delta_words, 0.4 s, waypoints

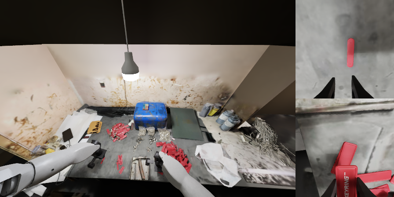R 89 857 229, 0 100 1, 12 -2 99, 24. L -413 878 307, 0 100 0, -98 0 22, 21. Base. Camera 940, 0 58 81, 100 0 0

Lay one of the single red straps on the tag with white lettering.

R left 1 down 9 near 1 cw 1 close 6 L right 0 close 1
